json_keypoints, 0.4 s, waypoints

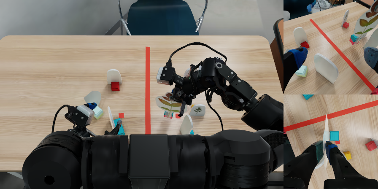R 261 -84 213, 12 40 -91, 96 -28 0, 1. L 208 114 217, 75 -58 -31, -59 -80 7, 92. Camera -105 11 940, 46 0 -89, -1 -100 0
{"right": {"points": [246.5, -132.5, 321.9, 251.2, -81.5, 212.9, 271.1, -87.4, 212.9]}, "left": {"points": [117.8, 183.5, 253.6, 174.9, 68.6, 220.5, 241.6, 158.8, 213.1]}}

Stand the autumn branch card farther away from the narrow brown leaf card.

{"right": {"points": [262.8, -157.2, 327.6, 273.0, -107.1, 218.6, 291.6, -114.6, 218.7]}, "left": {"points": [140.9, 199.8, 251.5, 208.6, 102.9, 209.7, 250.9, 161.7, 205.0]}}
